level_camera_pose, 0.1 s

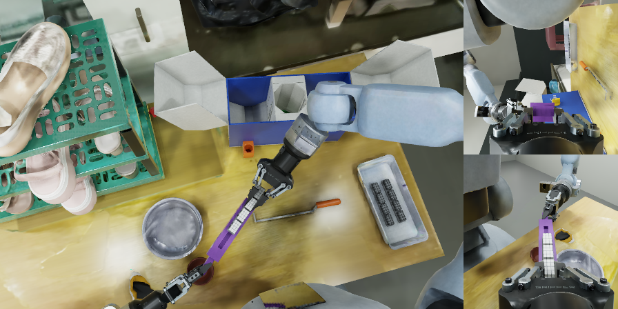R 42 934 142, -54 59 -60, -81 -16 57, 16. L -56 978 9, 82 0 58, -8 99 11, 30. Camera 1178, 0 96 27, 100 0 0
R510734286446559440419484557016 L486745252582500558492599511030

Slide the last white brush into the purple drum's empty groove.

R508734282446559439419484557000 L486744252582500558493599511000
